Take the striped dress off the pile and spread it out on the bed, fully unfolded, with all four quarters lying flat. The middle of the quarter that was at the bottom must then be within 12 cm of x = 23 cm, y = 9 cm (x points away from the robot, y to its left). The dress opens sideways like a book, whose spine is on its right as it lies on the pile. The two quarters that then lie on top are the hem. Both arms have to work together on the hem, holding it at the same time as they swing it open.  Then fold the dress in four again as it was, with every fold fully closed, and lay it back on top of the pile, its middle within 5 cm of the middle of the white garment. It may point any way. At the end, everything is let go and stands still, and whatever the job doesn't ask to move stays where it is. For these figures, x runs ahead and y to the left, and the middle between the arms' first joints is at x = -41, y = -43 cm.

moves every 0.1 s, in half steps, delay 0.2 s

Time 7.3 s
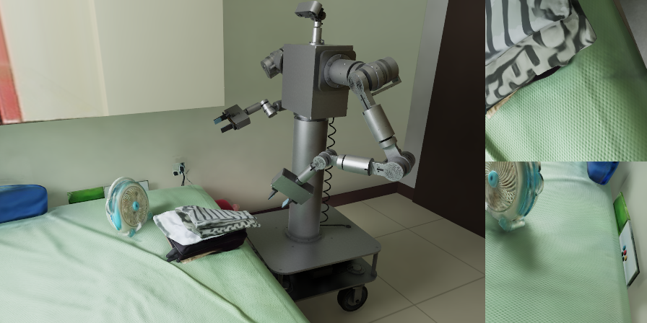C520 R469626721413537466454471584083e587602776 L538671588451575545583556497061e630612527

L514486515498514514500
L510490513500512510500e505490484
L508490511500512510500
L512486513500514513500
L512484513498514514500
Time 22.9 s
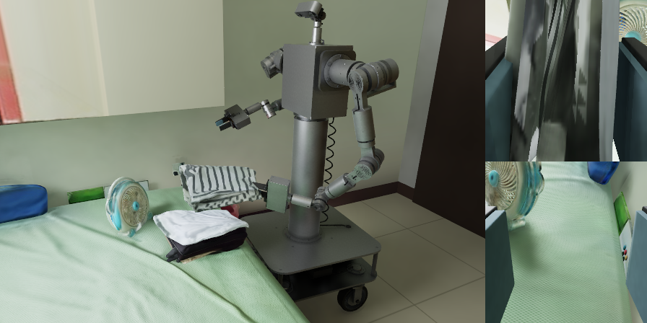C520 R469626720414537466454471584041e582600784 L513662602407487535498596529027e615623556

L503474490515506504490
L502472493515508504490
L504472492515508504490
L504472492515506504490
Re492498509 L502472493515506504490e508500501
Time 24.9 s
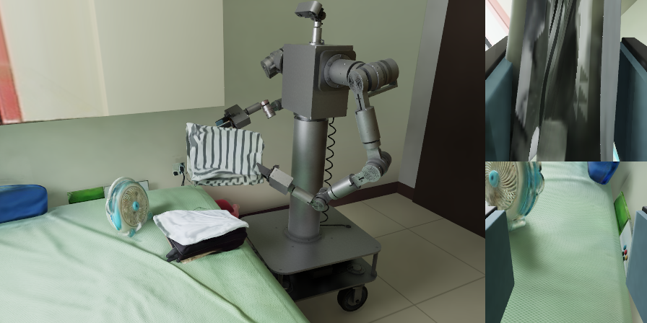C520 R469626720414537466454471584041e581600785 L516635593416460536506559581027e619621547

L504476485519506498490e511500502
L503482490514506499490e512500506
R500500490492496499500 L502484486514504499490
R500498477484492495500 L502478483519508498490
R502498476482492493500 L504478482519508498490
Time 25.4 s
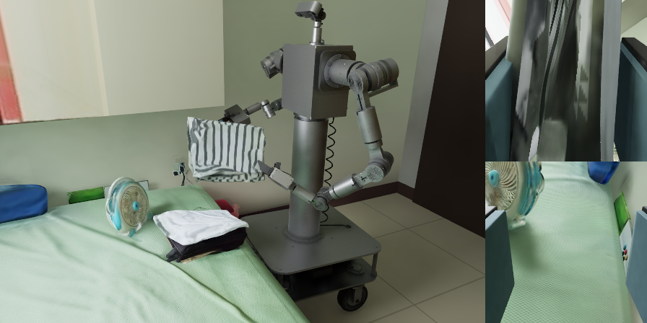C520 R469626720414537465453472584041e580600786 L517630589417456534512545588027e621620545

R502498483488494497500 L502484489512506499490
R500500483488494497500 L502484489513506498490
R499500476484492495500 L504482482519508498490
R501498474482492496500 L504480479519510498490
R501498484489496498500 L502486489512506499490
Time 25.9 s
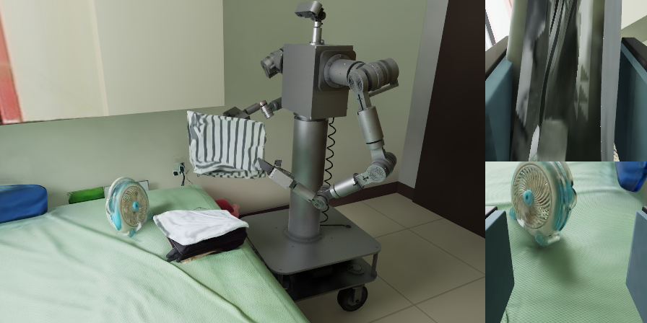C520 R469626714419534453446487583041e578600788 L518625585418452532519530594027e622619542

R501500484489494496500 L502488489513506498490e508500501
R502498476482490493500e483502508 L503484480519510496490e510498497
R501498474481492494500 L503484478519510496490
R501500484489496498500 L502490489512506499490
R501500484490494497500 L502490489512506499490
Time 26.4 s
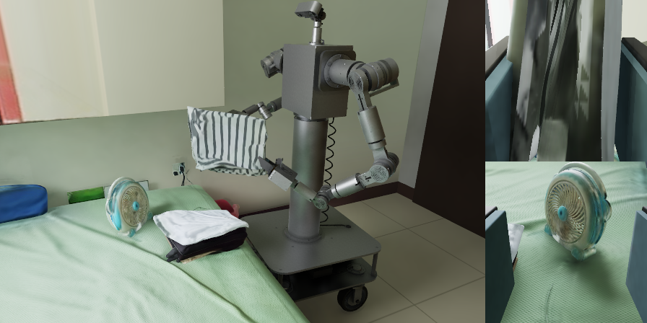C520 R470625707424530442440502580041e575601788 L518621580419450530527514595027e623618539

R502500476482492493500e482504503 L502488483518510497490
R501498474481492494500 L503486480519510496490
R501500484490494497500 L502490489510506497490
R499500486491494494500 L503492490510506497490
R502500476484492492500 L504492485516510495490
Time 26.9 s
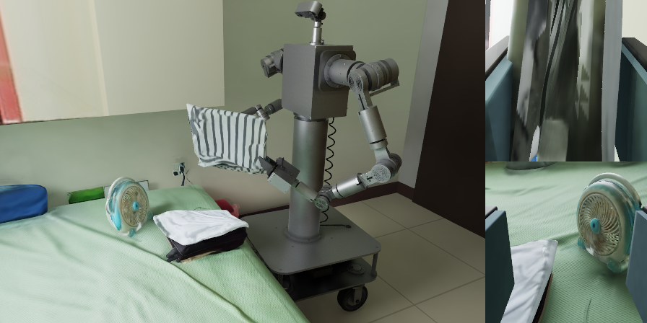C520 R470625702429524434435515575041e573603787 L519619576419449529534499594027e623617535

R501498472482490493500 L502490483518512494490
R501500484490494497500 L501492492510508497490e508498501
R501500484491494494500 L502494493510508497490e510500503
R502500476484492489500 L502494486518510494490
R502500473484490492500 L504494485517512492490
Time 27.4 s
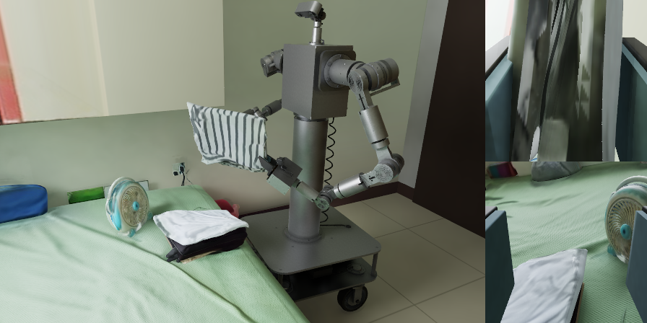C520 R470624696435518426432528567041e569604787 L519617573419449529542486590027e624615532

R501500484492494496500 L503496490509506496490
R501500484491494494500 L502496493509506496490
R504500475484490489500 L501496492515512494490
R501500474486488488500 L503496490517512492490
R499500486492494493500 L502496493509506496490e507498500
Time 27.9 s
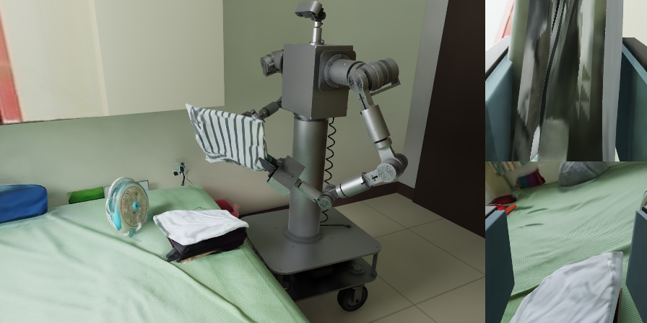C520 R471624690442513420429541558041e564606787 L520616569419450529548471583027e625614529

R501500484492494493500 L504498495511508494490e508498501
R504500475486490488500 L502500493517512492490
R502500473486488488500 L501500492516512491490
R502500473488488487500 L501498492517512490490
R502500473489488486500 L505498494517514490490
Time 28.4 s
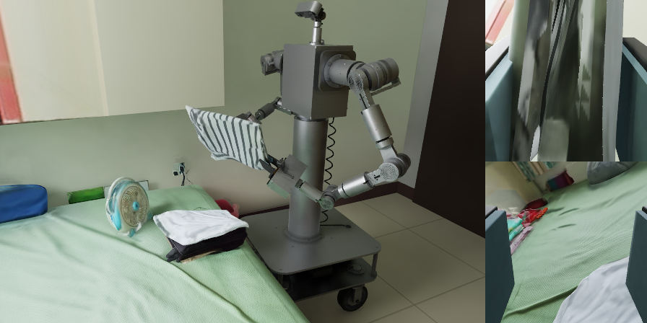C520 R472623684450508414430554545041e557607787 L520616567418452530552457573027e626612526

R502500473489488486500 L505500494514514489490
R504500475489486486500 L502502493514514489490e510492490
R504500475491486484500 L504502495516514488490e512492493
R502500476491488484500 L502500493513510488490
R504500475492488483500 L502500496513512488490
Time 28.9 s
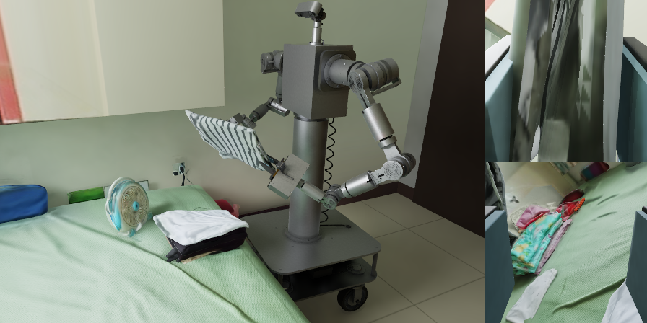C520 R473623677462503407434569530041e546608786 L521617565417456534555440558027e627609521

R504500472494486482500 L504500495515514486490
R504498475494486485500 L504500495512512486490
R502498476495488484500 L505500496514512485490
R504500475496486481500 L504500495515514484490e511484482
R504500479497486482500 L502500496512512486490e512486486
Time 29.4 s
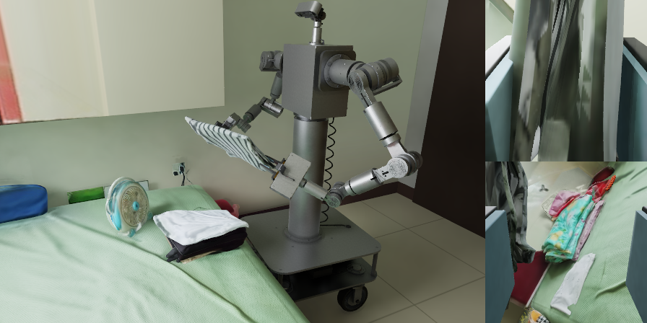C520 R474622670474501403443581516041e535607785 L522618564415463538551426543027e628604515

R503500478500486483500 L502498493511512484490
R505498474498484481500 L504498492511514482490
R503498480498488484500 L504498495508510484490
R502500483501488484500 L504498495508510484490
R507500480501486482500 L504496495511512482490e506474478
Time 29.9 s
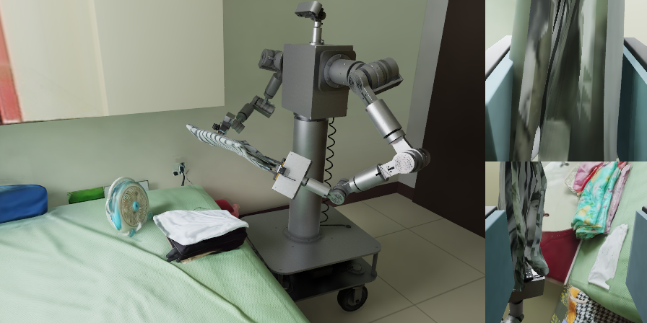C520 R475622663488501401457590506041e523605783 L522618562415473544542414529027e630598509

R503498480501488484500 L502496493510510483490e508476481
R502500483501488484500 L502496493506510485490
R504500485501488484500 L502496496506510485490
R502500486502490486500 L502494496506508485490
R502500489502490489500 L502496496506508488490
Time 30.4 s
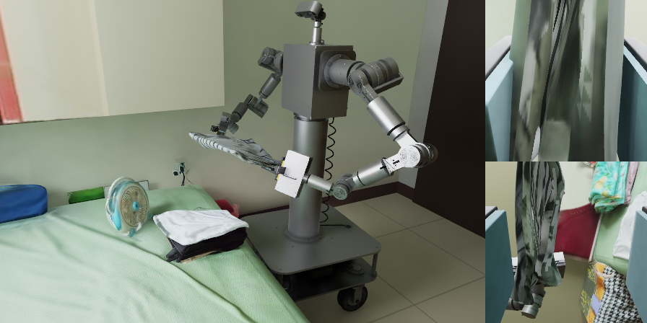C520 R477621658500501400472596501041e513602779 L523618561416483551529406518027e630591502

R502500489503492490500 L502496496504508489490
R502500489503492490500 L502496496504506489490e506484491
R503500490501492492500 L502496496506506491490e506488495
R501502492501494492500 L502496496504504492490
R502500493501494492500 L500496497502504493490
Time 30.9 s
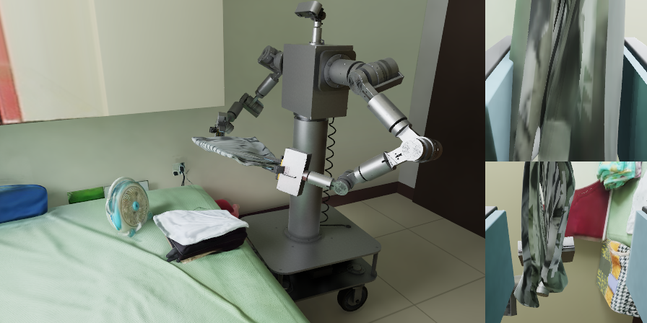C520 R477620654509502400482598500041e506600776 L524618559418491556519402511027e629585497

R501500494502496493500 L502496499504504492490
R501502494501496494500 L502496499504504495490
R502502496501496494500 L502496499502504496490
R502502496501496494500 L499496498502502496490
R502502496501496494500 L499496498504502495490e503498500
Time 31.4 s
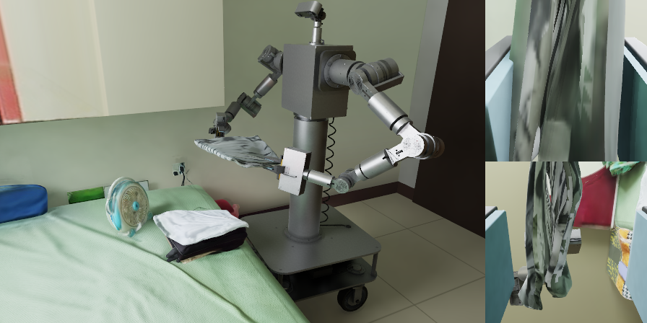C520 R478620652514501401489599500041e503599773 L524617559419495559512401508027e628581495

R499502496 L502498499504504495490
R499502496502498496500
R502502496501496494500 L500498500502502496490
R502500496 L500496500504504495490
R500502497502498496500 L502496499
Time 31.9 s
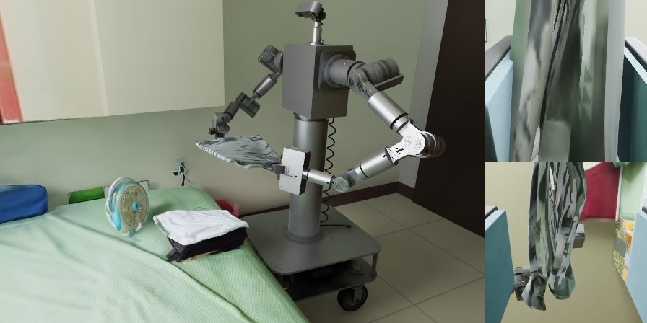C520 R478620651517501402493600500041e501598771 L524617558420497561508401506027e628579494

R500502497501496494500 L502498499502502496490
R500502497501496494500 L500496500504502495490
R502502496 L500496500502502496490
R502502496502498496500 L502498499502504496490
hold
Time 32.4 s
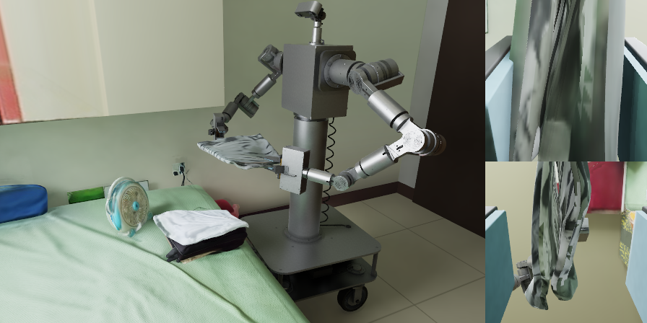C520 R479619650520500402497600499041e500598769 L525617558422499562504400504027e627577493

Le508504504
Le509506506
hold
hold
hold
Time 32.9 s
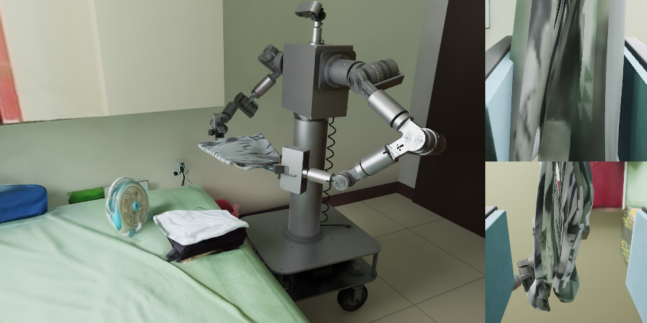C520 R479619650521500402499600500041e499598769 L525617557423500563503400503027e627576492

hold
hold
hold
R510498493499498498490
R519498486499498498490
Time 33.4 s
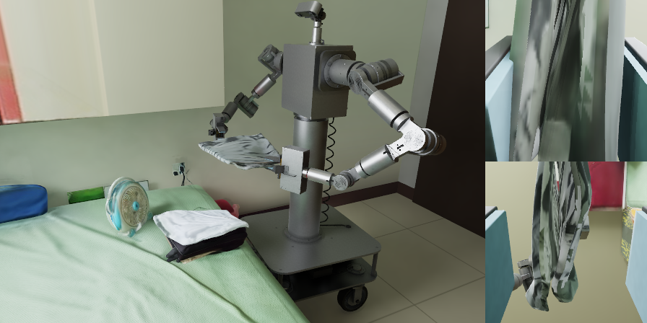C520 R479620649521500402499600500041e499598769 L525617557423500564503400503027e627576492

R524498485497500500495
R525496486
R525498486
R525498486
R524496485
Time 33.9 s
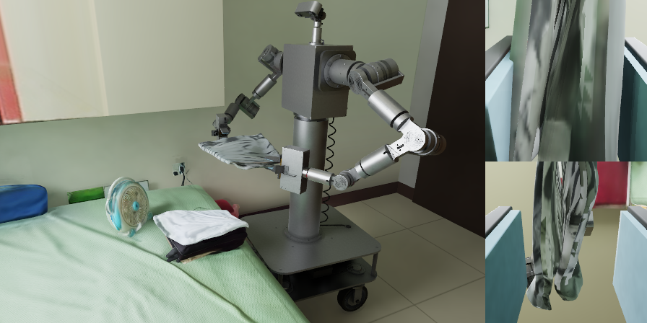C520 R484619646522499402500600499031e501600768 L525617557423500564503400503027e627577492

R514498492
R514498492497500500500
R520498487
R525498486
R524498485
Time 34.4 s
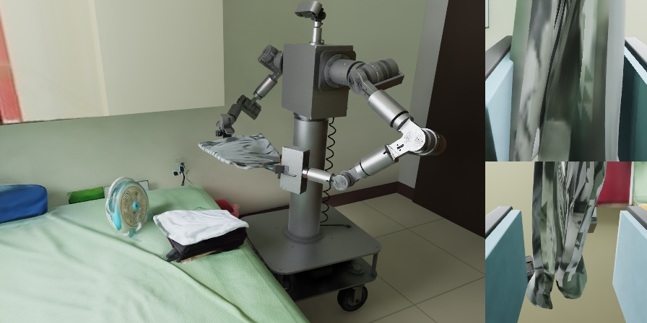C520 R489618643521498402500600498031e503601767 L525617557423500564503400503027e627577492

R524498485499500498500
R523496488
R522498489
R516498491497500500500
R514498492
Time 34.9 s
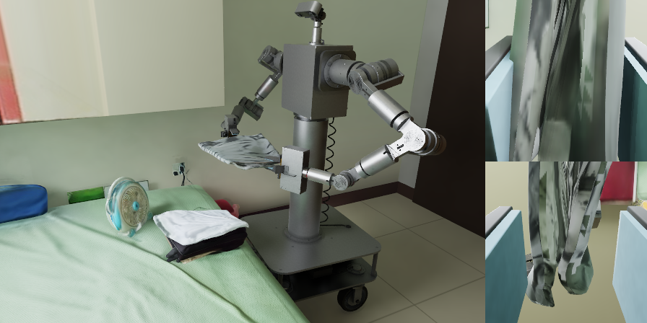C520 R495618639521497402501600497031e505604766 L525617557423500564503400503027e627577492

R516498491
R514498492
R513500490
R511500492
R511498494
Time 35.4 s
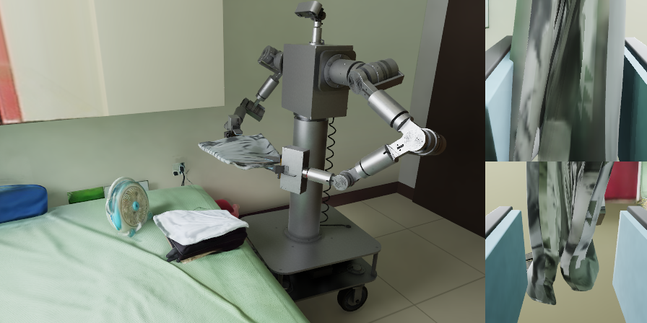C520 R499618637521496402501600496031e507605765 L525617557423500564503400503027e627577492

R511498494
R509498496497500500500
R509498496
R506500495
R506500495
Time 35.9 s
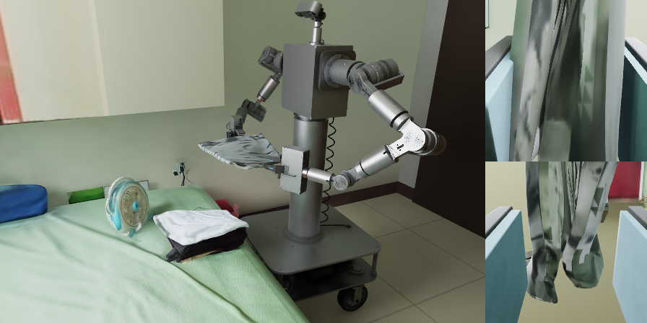C520 R502617635521495402501600495031e509607764 L525617557423500564503400503027e627577492

R506500495
R506498498
R506498498
R505500496
R505500496
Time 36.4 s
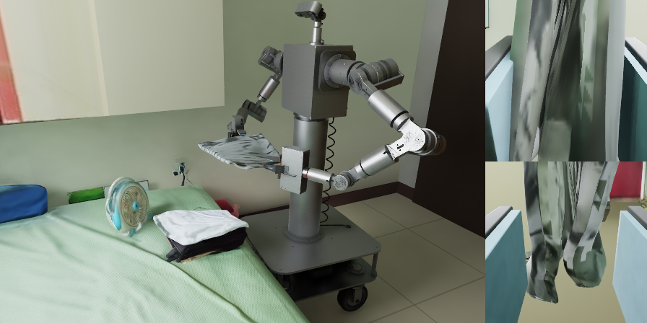C520 R503617634521495402501600495031e510607763 L525617557423500564503400503027e627577492

R503500498
R503500498
R506500498
R506500498
R505500496
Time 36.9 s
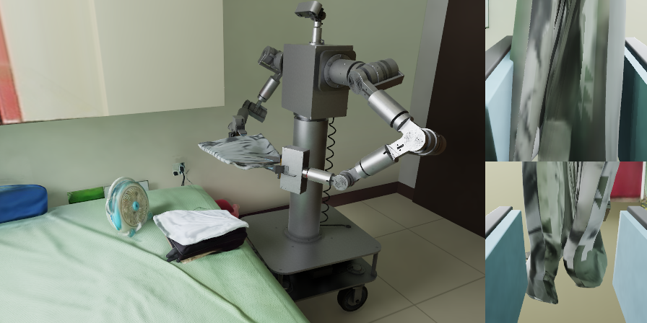C520 R504617633521495402501600495031e510608763 L525617557423500564503400503027e627577492

R505498496
R503498498
hold
hold
hold
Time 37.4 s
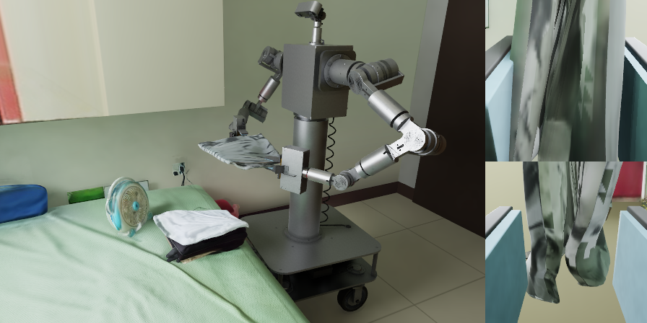C520 R505617633521495402501600495031e511608762 L525617557423500564503400503027e627577492

hold
R504508492499500498493
R505516484500500500493
R503512488
R503510488
R502514483
R502510486
R503504488
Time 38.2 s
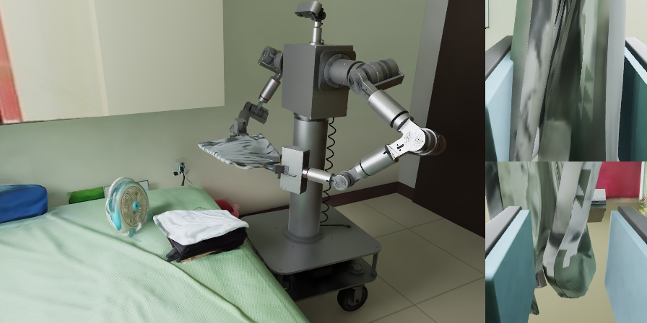C520 R506620629521495402501600495025e512609759 L525617557423500564503400503027e627577492

R505500486
R502500493
R502502499
R502508499
R502512499
